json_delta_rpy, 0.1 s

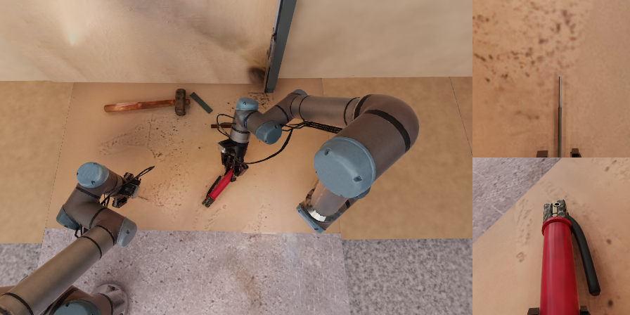R 235 -127 38, -49 46 -74, 87 30 -39, 33. L 344 256 33, 1 0 -100, -74 67 -1, 19. Camera -16 -32 1103, 28 -13 -95, -43 -90 0

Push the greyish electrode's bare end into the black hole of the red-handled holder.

{"right": {"grip": 0.00}, "left": {"position": {"x": -0.2, "y": -0.2, "z": -1.6}, "grip": 0.16}}
